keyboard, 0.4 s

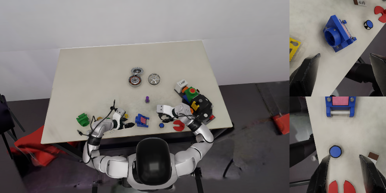R 116 958 398, -52 85 6, 11 0 99, 41. L -87 954 371, 69 64 35, 68 -42 -60, 65. Camera 1049, 0 87 50, 100 0 0

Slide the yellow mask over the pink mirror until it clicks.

R> d47 r3 s3 x1 L> a13 r2 w16 k2 e7 j12
